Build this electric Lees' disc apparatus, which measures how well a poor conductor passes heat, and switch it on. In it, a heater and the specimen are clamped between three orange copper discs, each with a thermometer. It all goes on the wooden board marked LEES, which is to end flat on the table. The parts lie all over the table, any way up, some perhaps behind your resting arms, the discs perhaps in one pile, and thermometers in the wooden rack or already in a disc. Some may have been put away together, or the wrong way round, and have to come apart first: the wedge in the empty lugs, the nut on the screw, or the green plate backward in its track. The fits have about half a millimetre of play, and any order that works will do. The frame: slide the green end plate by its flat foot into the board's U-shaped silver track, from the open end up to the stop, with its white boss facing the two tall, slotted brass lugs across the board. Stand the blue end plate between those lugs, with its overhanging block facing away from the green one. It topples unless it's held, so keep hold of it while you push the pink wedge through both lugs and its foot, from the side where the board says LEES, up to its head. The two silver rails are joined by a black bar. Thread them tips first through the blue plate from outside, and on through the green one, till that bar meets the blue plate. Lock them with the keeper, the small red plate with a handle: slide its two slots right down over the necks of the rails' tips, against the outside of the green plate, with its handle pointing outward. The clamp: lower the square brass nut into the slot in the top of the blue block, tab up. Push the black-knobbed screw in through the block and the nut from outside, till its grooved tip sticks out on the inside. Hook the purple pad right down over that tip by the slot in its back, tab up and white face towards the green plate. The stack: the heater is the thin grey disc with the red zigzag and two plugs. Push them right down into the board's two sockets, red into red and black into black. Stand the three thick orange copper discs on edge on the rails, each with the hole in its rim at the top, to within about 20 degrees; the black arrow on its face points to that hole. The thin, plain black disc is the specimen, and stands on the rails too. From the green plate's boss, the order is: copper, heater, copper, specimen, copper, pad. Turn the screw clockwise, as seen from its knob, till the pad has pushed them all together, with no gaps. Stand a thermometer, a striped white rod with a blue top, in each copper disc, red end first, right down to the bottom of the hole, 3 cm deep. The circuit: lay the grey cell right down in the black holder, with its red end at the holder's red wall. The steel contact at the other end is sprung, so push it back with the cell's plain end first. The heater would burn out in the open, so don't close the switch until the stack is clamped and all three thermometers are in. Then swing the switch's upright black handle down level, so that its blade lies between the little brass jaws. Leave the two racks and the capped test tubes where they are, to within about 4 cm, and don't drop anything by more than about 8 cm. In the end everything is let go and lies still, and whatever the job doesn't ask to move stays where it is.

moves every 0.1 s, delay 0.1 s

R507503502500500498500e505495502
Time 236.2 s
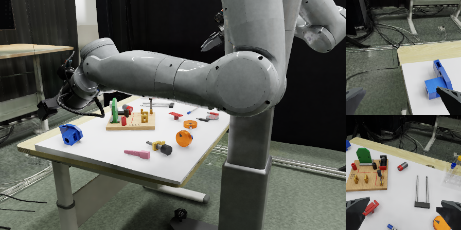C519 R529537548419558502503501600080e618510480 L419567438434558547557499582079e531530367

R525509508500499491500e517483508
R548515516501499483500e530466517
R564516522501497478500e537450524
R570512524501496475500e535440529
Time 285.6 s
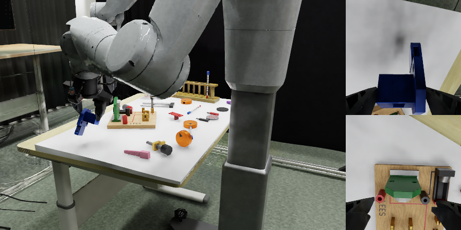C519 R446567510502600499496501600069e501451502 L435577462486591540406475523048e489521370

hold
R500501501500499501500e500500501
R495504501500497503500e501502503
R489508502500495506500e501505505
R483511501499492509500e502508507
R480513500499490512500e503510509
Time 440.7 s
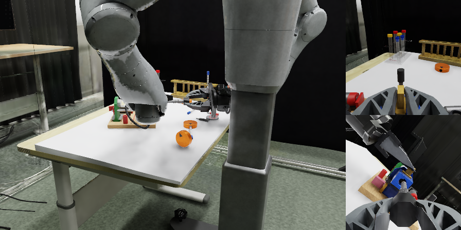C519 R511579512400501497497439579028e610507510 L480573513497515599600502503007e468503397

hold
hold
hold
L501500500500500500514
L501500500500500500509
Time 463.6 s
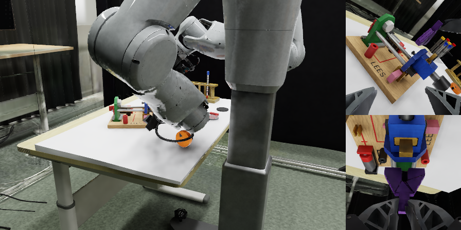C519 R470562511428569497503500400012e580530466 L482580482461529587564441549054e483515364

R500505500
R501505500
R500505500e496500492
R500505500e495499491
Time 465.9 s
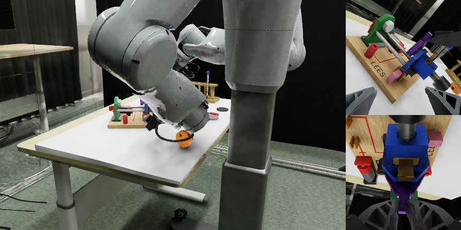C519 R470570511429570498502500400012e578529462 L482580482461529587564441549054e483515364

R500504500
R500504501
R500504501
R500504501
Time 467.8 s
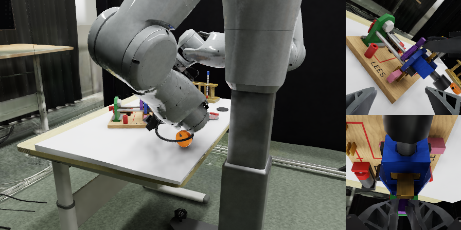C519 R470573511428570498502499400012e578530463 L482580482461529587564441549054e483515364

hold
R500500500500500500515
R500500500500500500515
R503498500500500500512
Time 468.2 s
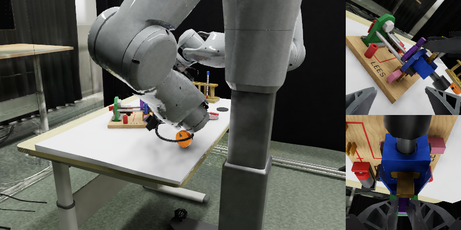C519 R470573511429570498502500400024e579530463 L482580482461529587564441549054e483515364

R506495500
R509491500
R511489501
R514486502
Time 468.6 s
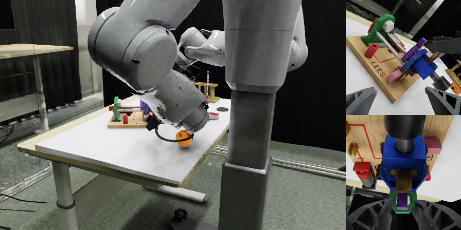C519 R472570511429570498502499400025e581529462 L482580482461529587564441549054e483515364

R517483502
R511484501500500501525
R504487501500500501525
R501493501500500500515
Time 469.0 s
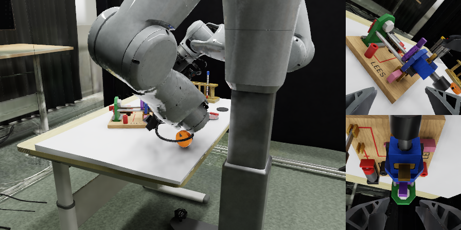C519 R477565511428570498502499400049e584528462 L482580482461529587564441549054e483515364

R500496501
hold
hold
hold
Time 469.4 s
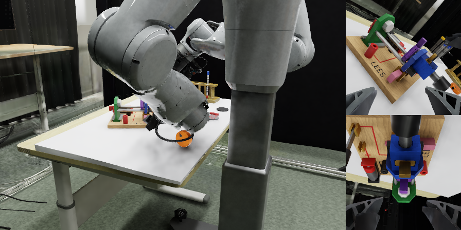C519 R477564511428570498502499400050e584528463 L482580482461529587564441549054e483514362

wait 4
L495501490e499496491
L485502468e499487474
L476502450e499478460
L479500456e500480466
L490498480e501490484
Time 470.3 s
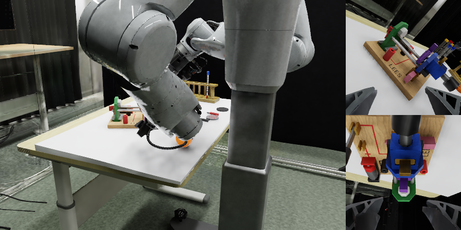C519 R477564511428570498502499400050e584528463 L475580467460530587564441549054e483510354

L498498496
hold
hold
hold
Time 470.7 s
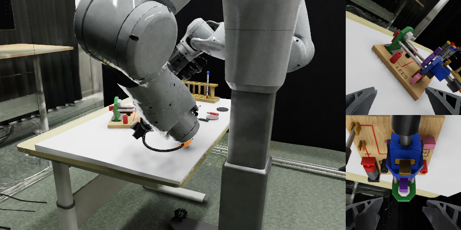C519 R477564511428570498502499400050e585528463 L475579466461529587564441549054e483508351

R499500500502499500500e501500501
R496497500506494501500e503501508
R492495499512488502500e506501517
R490494498517483502500e508501526
R488494494521478501500e510500534
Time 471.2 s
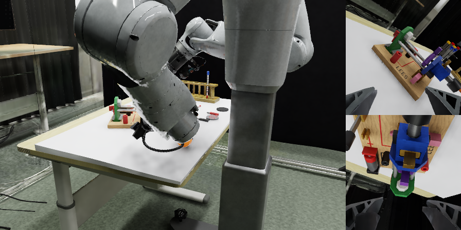C519 R474562511427568497517515403050e587528470 L475579466461529587564441549054e483508351

R489495491525472501500e510498542
R492499485527467500500e511495548
R498506482528464499500e512491552
R506512480529461497500e511486555
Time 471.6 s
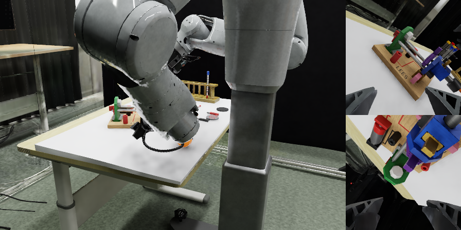C519 R471561504430570489561551439050e592525490 L475579466461529587564441549054e483508351

R517521481529459495500e510480556
R528528484528457492500e509475556
R539534491527457489500e507471554
R550536501526457487500e506466551
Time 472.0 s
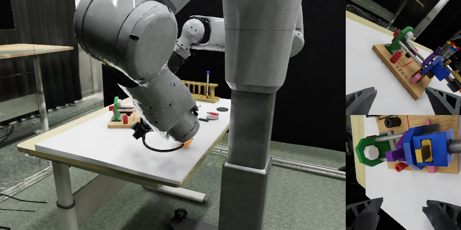C519 R480570498445581481583556499050e595517508 L475579466461529587564441549054e483508351

R559537510523459485500e505463547
R564535520521463483500e504462541
R566529528519467482500e502462535
R564522532516471483500e502464530
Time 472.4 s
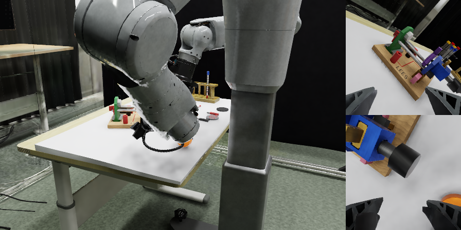C519 R505583504475596486576529558050e596503525 L475579466461529587564441549054e483508351

R559516534513475484500e501467524
R550511531510481486500e500472518
R537506525507487489500e499480513
R522502516504492493500e499488507
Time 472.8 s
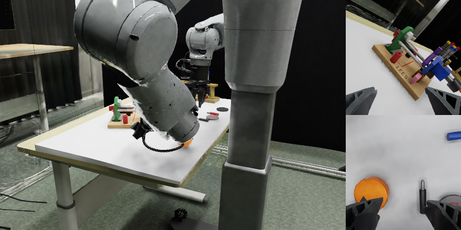C519 R525588516497600496559505581050e597492533 L475579466461529587564441549054e483508351

R508501508502497497500e499496503
R502501503
hold
hold
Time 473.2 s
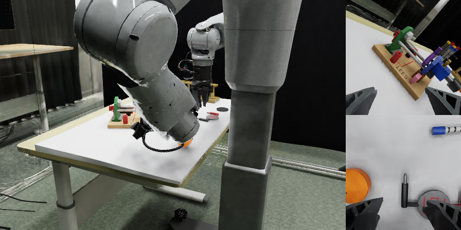C519 R527588518500600498557502582050e596490534 L475579466461529587564441549054e483508351

hold
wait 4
R500504500501500500470
R500508499501500500470
R500510497501500500481
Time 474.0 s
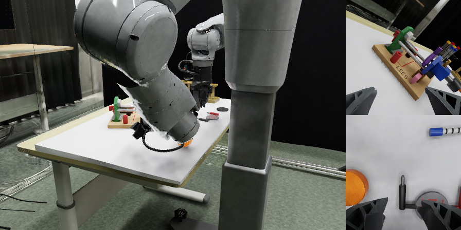C519 R528590518500600499557501582024e596491534 L475579466461529587564441549054e483508351

R499510498
R499512498501500500500
R499514499
R499509498
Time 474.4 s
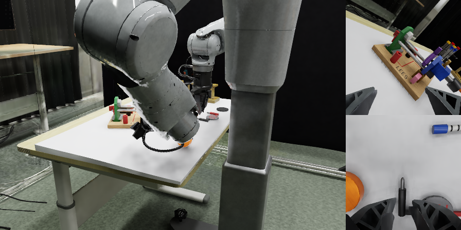C519 R528595518500600501557499582021e596495532 L475579466461529587564441549054e483508351

R499507499
R499508499
R500509498
R500507499
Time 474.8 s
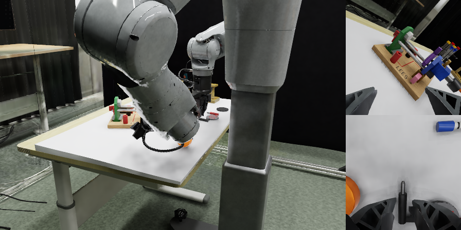C519 R528598518500600501557499582021e596497531 L475579466461529587564441549054e483508351

R499505499
R499504499
R499503499
hold
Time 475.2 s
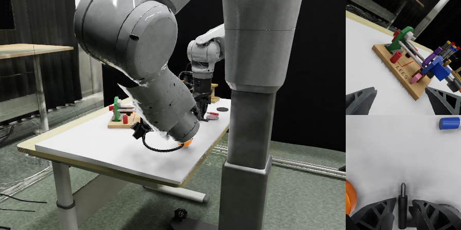C519 R528600518500600501557499582021e595498530 L475579466461529587564441549054e483508351

R499500499500500500480
R499499499500500500480
R499499499500500500492
R499500499500500500492
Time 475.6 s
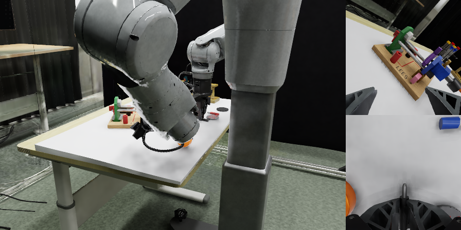C519 R528600518500600501557499582009e595498530 L475579466461529587564441549054e483508351

R499500499500500500492
R499496499
R499492499
R499487499
R499484500e500487508
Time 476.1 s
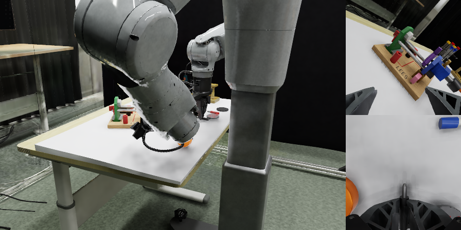C519 R528596517500600500557499582009e595496532 L475579466461529587564441549054e483508351

R499480500e500484510
R498476501
R498484500
R498493501
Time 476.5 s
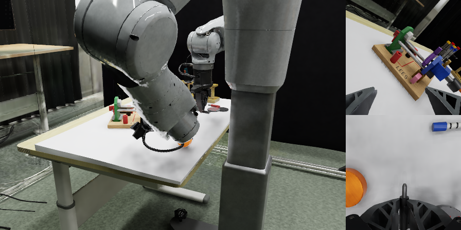C519 R527590518500600501557499582009e596492534 L475579466461529587564441549054e483508351

hold
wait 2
R496500491497502501492e501503498
R486502470489509505492e504512491
R474501444479519509492e509524480
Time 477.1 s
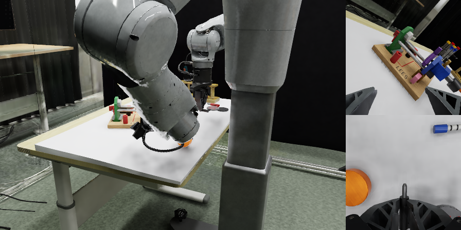C519 R525590512497600494561506579009e597494531 L475579466461529587564441549054e483508351

R464495428471528512492e515532469
R457486427466536513492e521535458
R454478442464543513492e527533448
R457474468466549511492e530527440
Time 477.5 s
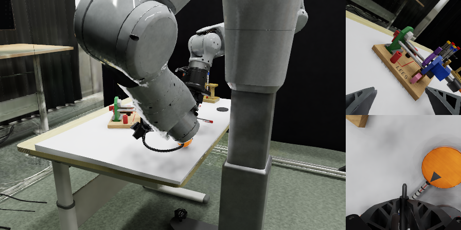C519 R507584485467585459584547529009e604505517 L475579466461529587564441549054e483508351

R469478497469551507492e531518437
R483484519473549504492e529509439
R498493532479544501492e525502445
R508501533486535499492e519498456
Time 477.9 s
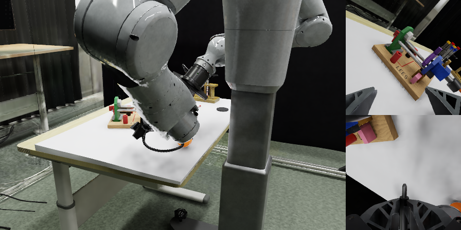C519 R498576489433566465573549452009e614511496 L475579466461529587564441549054e483508351

R510503523492521499492e511497472
R505501510497508500492e505498488
R501500503
hold
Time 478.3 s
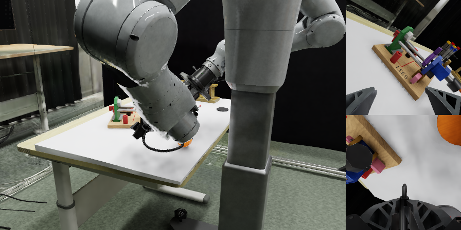C519 R500577495428564474563545437009e617510487 L475579466461529587564441549054e483508352

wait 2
L533494511500510498500e495498503
L594481523500528494500e487494507
L610475520500532493500e485492509
L562483508501518496500e491495505
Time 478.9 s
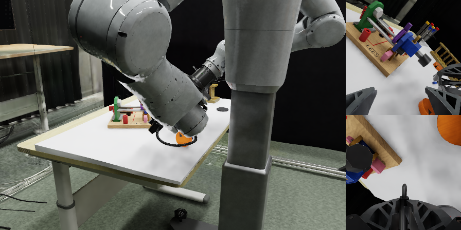C519 R500577495428564474563545437009e617510487 L505573472491531594572436528054e481507353

L514495501500504499500
hold
hold
hold
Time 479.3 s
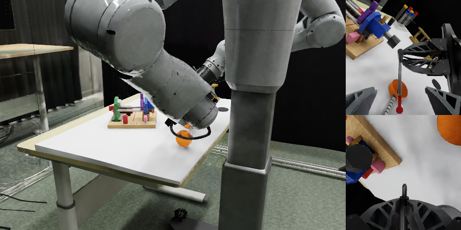C519 R500577495428564474563545437010e617510487 L506573472493531595572436527054e479506354

hold
L500501503500500500462
L499503507500501500462
L499504510500501500475
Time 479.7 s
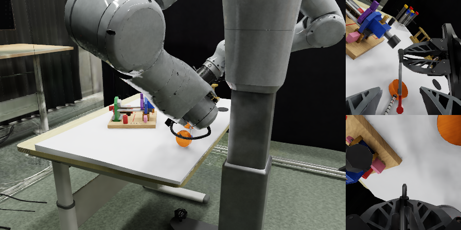C519 R500577495428564474563545437010e617510487 L506574474493532595572436527020e479507355

L497503511500500501493
L498503512
L498503513
L498503510
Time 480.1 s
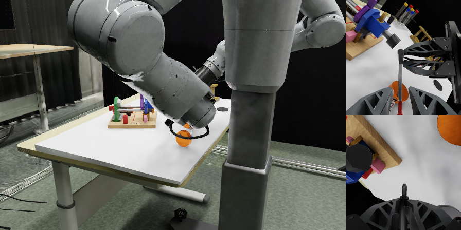C519 R500577495428564474563545437010e617510487 L506575478493532595572436527017e479508358

L498502508
L498503507
L499502507
L499502506
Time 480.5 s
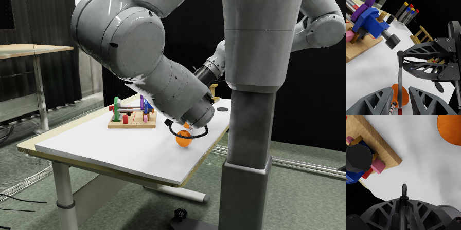C519 R500577495428564474563545437010e617510487 L506576480493532595572436527017e479510360

L499502506
L498502506
L499502506
L499501504
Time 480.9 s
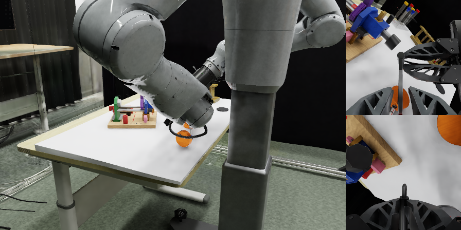C519 R500577495428564474563545437010e617510487 L505576482493532595572436527017e479510362

hold
L499500500500500500483
L499500500500500500483
L500500501501500500494
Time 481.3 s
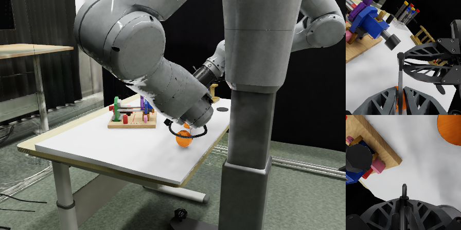C519 R500577495428564474563545437010e617510487 L505576482493532594572436527004e479511362

hold
hold
hold
hold
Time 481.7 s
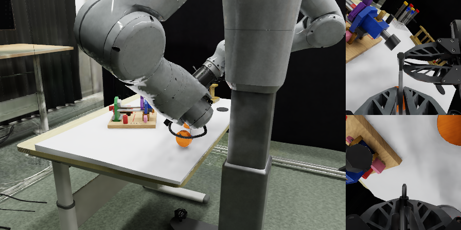C519 R500577495428564474563545437010e617510487 L505577483493531595572436526004e479511362

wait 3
R500500500500500500514
R500500500500500500513
R500500500500500500510
hold
hold
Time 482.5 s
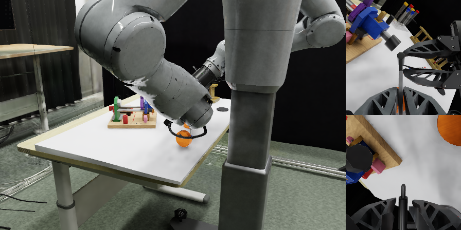C519 R500577495428564474563545437021e618510487 L505576483493531595572436526004e479511362

hold
R504496501
R508493502
R513489504
R516487505
R518485506500500499530
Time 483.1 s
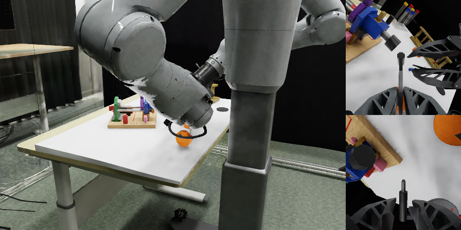C519 R505573497427564474562545436021e621506487 L505576483493531595572436526004e479511362

R519484507500500499530
R512490504500500500518
R505497501
hold
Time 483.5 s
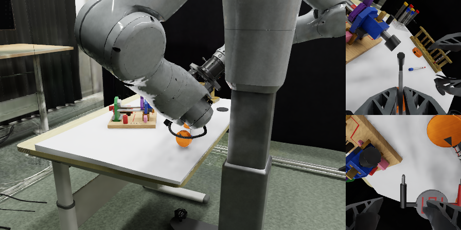C519 R509570498428564474563544436050e625502486 L505576483493531595572436526004e479511362

hold
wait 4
R499495500e499502495
R496482500e496509482
R495469501500499501500e491515467
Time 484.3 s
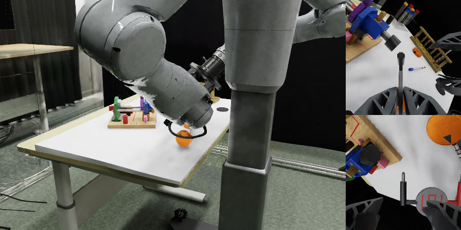C519 R509565498429564473564544436050e623504480 L505576483493531595572436526004e479511362

R496463503e486518459
R500467504501502501500e485516460
R502478504e488510472
R500490503e494505488
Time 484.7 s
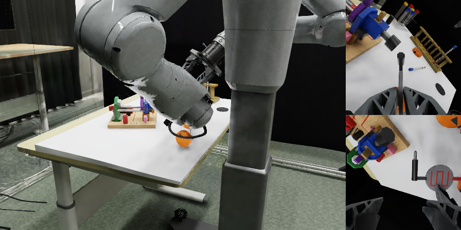C519 R509555498428564473563544436050e620509470 L505576483493531595572436526004e479511362

R500498502
hold
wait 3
L494496503494504504496
L488493507489508508496
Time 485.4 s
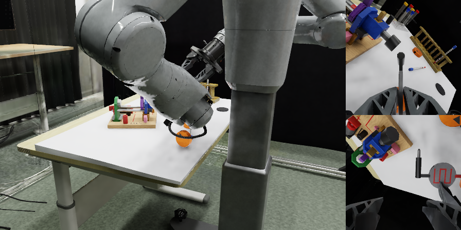C519 R509554499428564474562545436050e619509468 L505577483496537593575440527004e476508363

L478481512489509510496
L474477514489509510496
L469471518489508511496
L465468520489508511496
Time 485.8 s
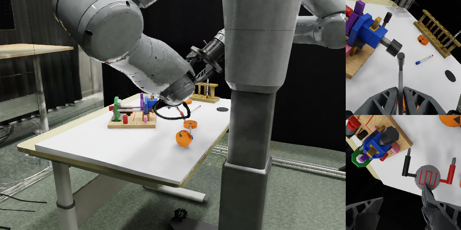C519 R509554499428564474562545436050e619509468 L497571487501552586585454527004e469500367

L464465522489509511496
L461464524489509511496
L463469523491508510496
L464475521492507509496
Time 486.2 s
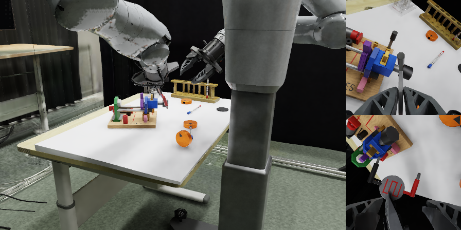C519 R509554499428564474562545436050e619509468 L484559495504566575593470521004e460490374

L471483516492505507496
L470485518492505508496
L468488518491507509496
L473490515494505507496
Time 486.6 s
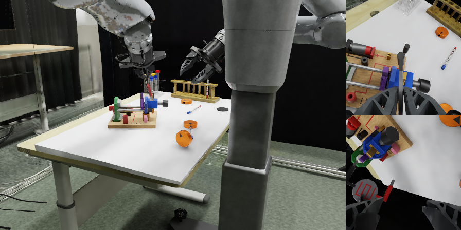C519 R509554499428564474562545436050e619509468 L472553502503576565598484514004e456481386

L472498515492505507496
L471507515488507508496
L468514517489507510496
L472522513491506508496
